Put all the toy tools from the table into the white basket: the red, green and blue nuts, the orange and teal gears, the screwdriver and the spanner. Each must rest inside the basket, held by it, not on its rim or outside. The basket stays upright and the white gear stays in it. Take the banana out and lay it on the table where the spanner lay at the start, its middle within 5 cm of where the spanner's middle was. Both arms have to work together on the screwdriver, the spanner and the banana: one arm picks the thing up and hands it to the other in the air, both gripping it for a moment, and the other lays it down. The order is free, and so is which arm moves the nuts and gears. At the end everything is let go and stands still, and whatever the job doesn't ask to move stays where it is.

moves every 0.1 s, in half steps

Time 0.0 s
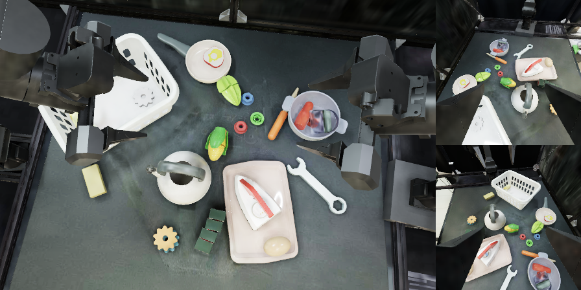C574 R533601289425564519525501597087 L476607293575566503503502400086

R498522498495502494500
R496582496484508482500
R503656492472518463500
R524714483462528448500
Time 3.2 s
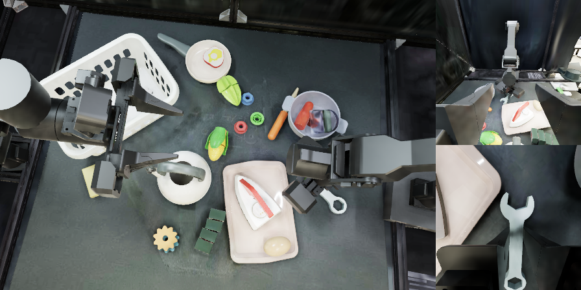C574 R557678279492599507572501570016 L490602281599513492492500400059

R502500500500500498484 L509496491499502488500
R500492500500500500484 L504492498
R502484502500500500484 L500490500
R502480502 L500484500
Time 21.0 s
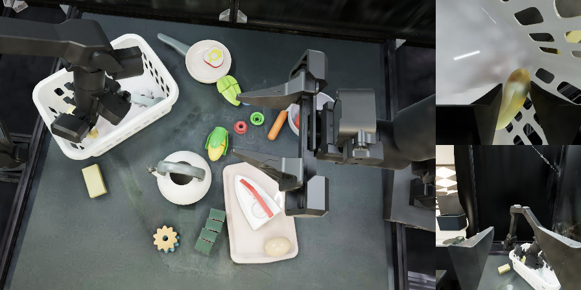C574 R507581278401487509509501600061 L428671306470588463474455414033

L509478507520496480490
L509480507525496475490
L507478509525496475490
L507478507525496473490
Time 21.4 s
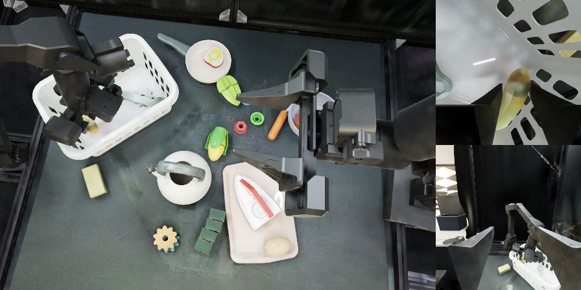C574 R507581278401487509509501600061 L430666307487597478471475408033

L509478507525494473490
L509478509525494473490
L509478509525496475490
L507478509525496475490
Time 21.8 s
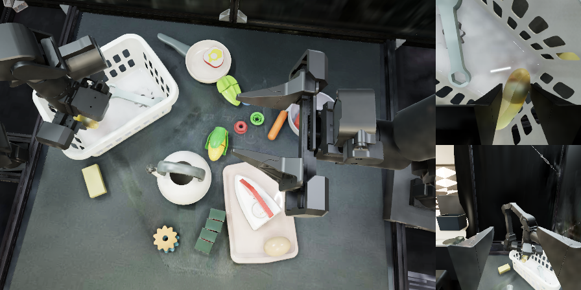C574 R507581278401487509509501600061 L431662309505600494471496404033

L507478507523494475490
L507476507523494473490
L509476509525496473490
L505486508516498484490
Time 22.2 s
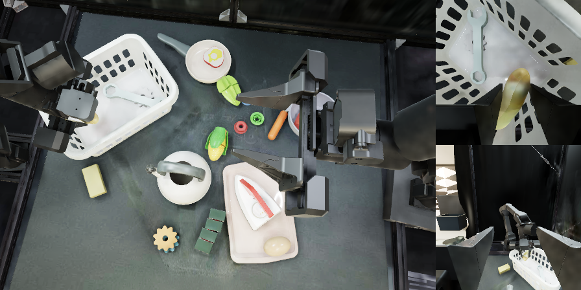C574 R507581278401487509509501600061 L433658310522597511475516404033

L502496502506498495490
hold
hold
hold
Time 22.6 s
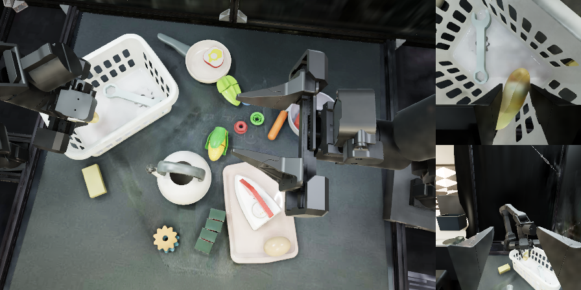C574 R507581278401487509509501600061 L433657310523597512476518405033

hold
L508496501500500496490
L528486503499496488490
L559470502497490474490
L588450498494486462490
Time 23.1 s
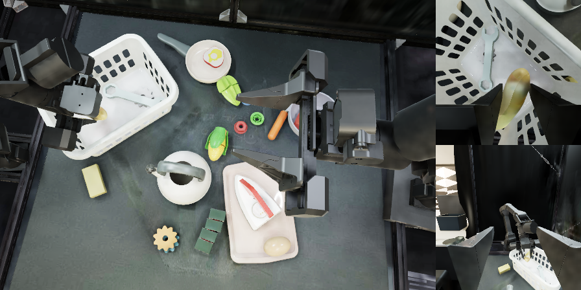C574 R507581278401487509509501600061 L438655311530594513481519404033

L612432494489484453490
L627412488484484443490
L634392479479484436490
L635372467472486433490
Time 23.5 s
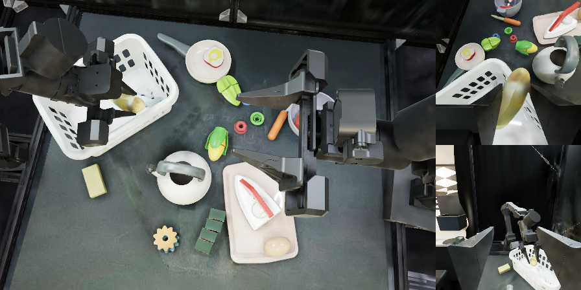C574 R507581278401487509509501600061 L467636308566574508500510401033

L630356453464492434490
L616344443460500434490
L600338437457506436490
L581338433455510441490
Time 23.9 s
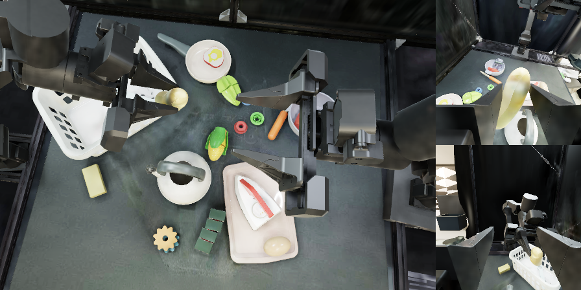C574 R507581278401487509509501600061 L490605296592538493500481402033

L560344429456516447490
L541356431460520452490
L523374437465520460490
L512398448472518469490
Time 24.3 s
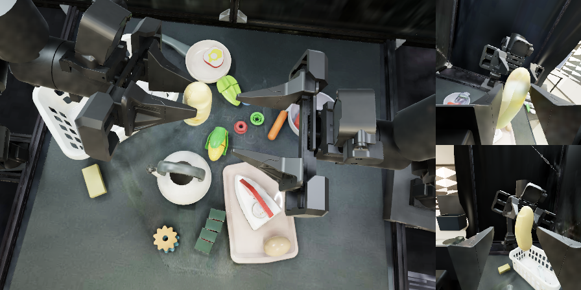C574 R507581278401487509509501600061 L498578283597504476479459411033

L506424461479514478490
L501456476489510487490
L499484490495504494490
hold
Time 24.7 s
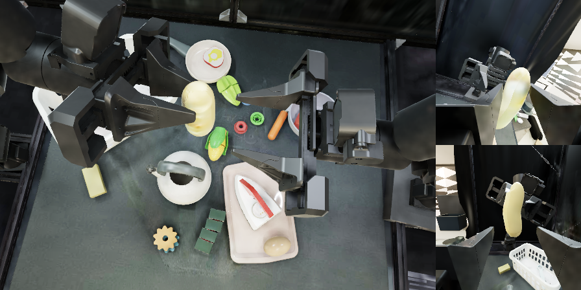C574 R507581278401487509509501600061 L499570279595494470471455416033

hold
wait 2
R490496501505496493500
R478494500511494487500
R472492501514492484500
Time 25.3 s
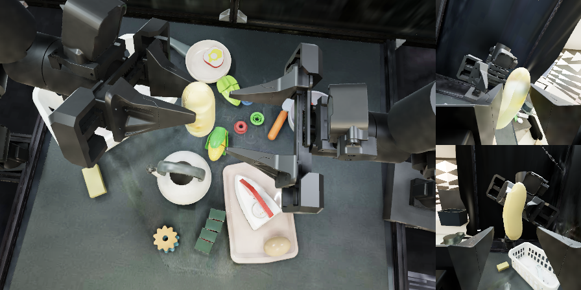C574 R504580279401492506507496600061 L499570279595494470471455416033

R474494499512492485500
R478494500511492487500
R478496500507496493500
R476498501
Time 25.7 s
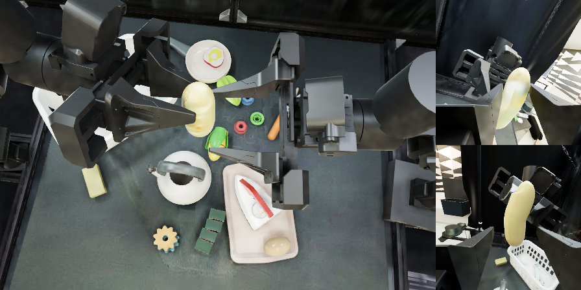C574 R500580279400499502502489599061 L499570279595494470471455416033

R476498501
R478498500
R488498501
R492500501
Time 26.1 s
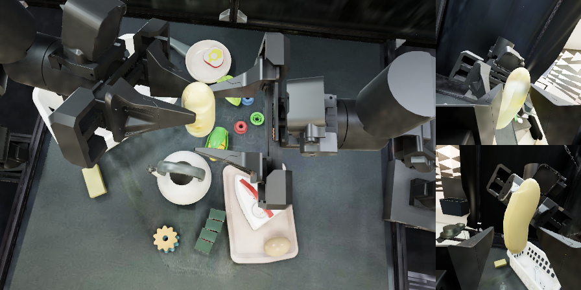C574 R496580279400499502502489599061 L499570279595494470471455416033

R494498501
R496498500500500500460
R498498502500500500460
R500498500500500500470
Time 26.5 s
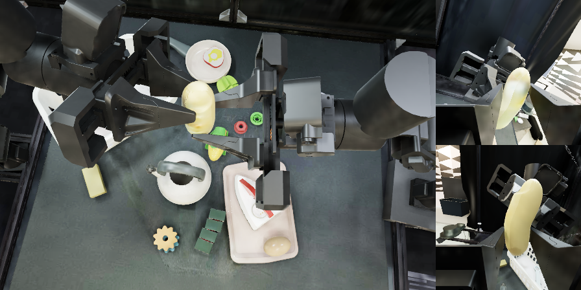C574 R495579279400499502502489599029 L499570279595494471471455416033

R500498500500500500486
R500498500500500502487
R500500500500500500487
hold
